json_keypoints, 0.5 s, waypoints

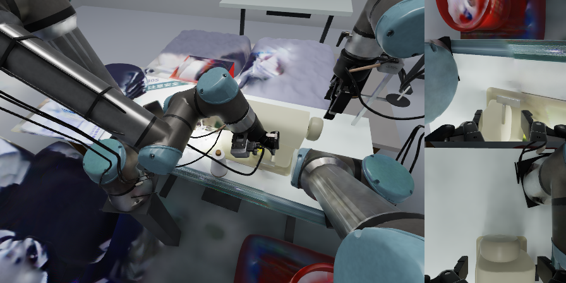R 197 -266 258, -1 4 -100, -97 26 2, 87. L 102 -90 158, 12 -46 -88, 23 87 -43, 53. Camera -269 11 664, 62 10 -78, 10 -99 -5
{"right": {"points": [198.2, -269.9, 378.0, 248.7, -279.6, 257.1, 145.2, -251.5, 259.2]}, "left": {"points": [87.7, -34.9, 263.8, 110.4, -58.3, 142.7, 93.3, -122.1, 173.7]}}

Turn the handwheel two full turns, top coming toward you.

{"done": true}
